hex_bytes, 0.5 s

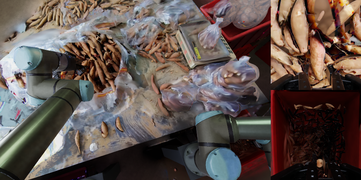R 837 1029 24, 0 100 0, -36 0 93, 15. L -296 575 402, 15 84 52, -61 -34 72, 38. Camera 1536, -1 92 39, 100 1 0

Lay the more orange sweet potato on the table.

7D77ABC3D800800800F137FE7FD87C8117F4817FEB
